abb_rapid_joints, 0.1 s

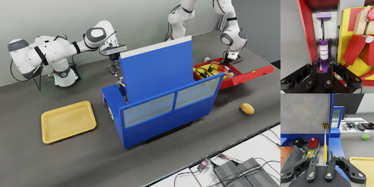R joints -43 76 108 -141 -116 81 96, 475 -193 306, 75 1 -66, 1 -100 0, 42. L joints 9 20 18 -136 7 145 20, 393 763 33, -22 8 -97, -1 -100 -8, 30. Camera 1335 -459 1077, -64 29 -71, 41 91 0
T_ROB_R: MoveAbsJ [-42.8,76.5,107.5,-141.1,-115.8,80.7,96.2], vmax, fine, tool0;
T_ROB_R: g_MoveTo 41.8;
T_ROB_L: MoveAbsJ [9.1,20.5,17.9,-135.8,6.8,144.7,20.3], vmax, fine, tool0;
T_ROB_L: g_MoveTo 29.7;

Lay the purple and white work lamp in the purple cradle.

T_ROB_R: g_MoveTo 42.2;
T_ROB_L: MoveAbsJ [8.7,19.7,17.7,-136.2,7.0,144.3,19.7], vmax, fine, tool0;
T_ROB_L: g_MoveTo 44.7;
